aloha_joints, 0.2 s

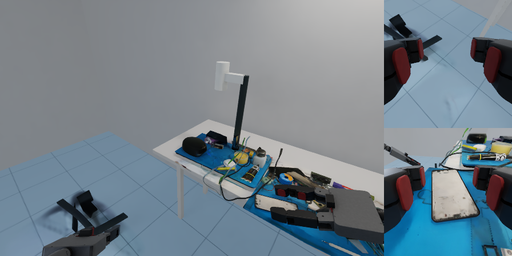R joints 147 -28 -1 51 1 67 -119, 645 -350 36, 47 83 -30, 87 -49 0, 106. L joints -82 -91 107 -96 22 43 -27, 709 413 -241, 75 0 -66, 0 -100 0, 106. Torso joints 435. Base. Camera 128 0 612, 90 -1 -44, -1 -100 2
[-1.431, -1.593, 1.859, -1.678, 0.380, 0.753, -0.473, 1.00, 2.565, -0.490, -0.014, 0.899, 0.010, 1.167, -2.085, 1.00, 0.435, 0.000, 0.000, 0.000]

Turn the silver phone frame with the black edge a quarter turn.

[-1.431, -1.593, 1.859, -1.678, 0.380, 0.753, -0.473, 1.00, 2.554, -0.496, -0.015, 0.888, 0.020, 1.173, -2.097, 1.00, 0.435, 0.000, 0.000, 0.000]
